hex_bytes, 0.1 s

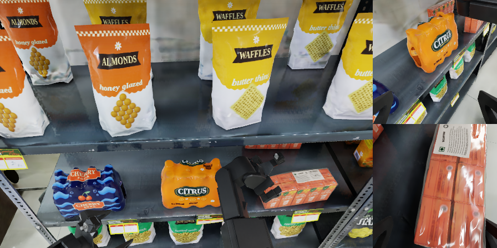R 267 772 536, 65 72 24, 32 2 -95, 100. L -194 678 335, 64 35 69, 68 16 -72, 99. Camera 869, -1 68 73, 100 2 0

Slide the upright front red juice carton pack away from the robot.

8017F97F6800800800000800800800800800800007
